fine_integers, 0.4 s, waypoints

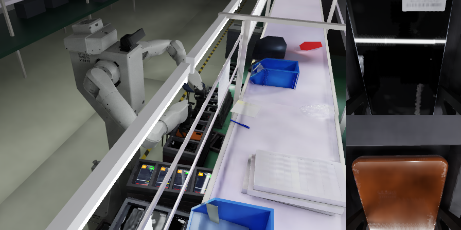R 426 97 355, 3 1 -100, -4 100 0, 78. L 448 323 351, -1 -1 -100, -4 100 -1, 83. Camera 921 -1433 1603, -30 77 -56, 93 36 0
42581,9691,35536,-556,31072,85,7772,44772,32346,35082,668,-31354,123,8300

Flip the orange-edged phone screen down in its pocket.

42110,9326,34861,-446,31152,-69,6620,44766,32376,35049,676,-31349,117,8273
